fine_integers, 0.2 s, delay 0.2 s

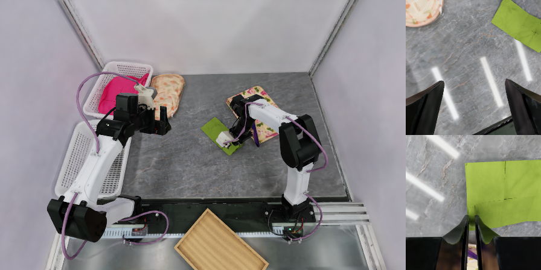R 298 -129 42, -24 26 -93, 77 64 -2, 8. L 297 197 212, 63 -38 -68, -32 -92 21, 85. Camera -158 11 940, 49 2 -87, -1 -100 -3
29836,-12873,4201,-11873,-25325,-1949,809,29660,19660,21210,25955,-3218,10483,8540

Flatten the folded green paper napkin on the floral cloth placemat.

29653,-13002,5597,-12019,-25350,-1909,0,29658,19652,21217,25952,-3223,10484,8540
